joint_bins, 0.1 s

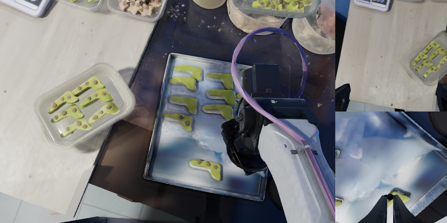R joints 11 101 63 -53 -1 64, 290 -194 75, -2 0 -100, -80 -59 1, 6. L joints 13 75 91 -78 5 11, 278 300 328, 47 2 -88, 2 -100 -1, 90. Camera 156 -74 756, 26 6 -96, 21 -98 0

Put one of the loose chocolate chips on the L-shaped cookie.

135 134 135 127 128 143 6 128 128 128 128 128 128 255
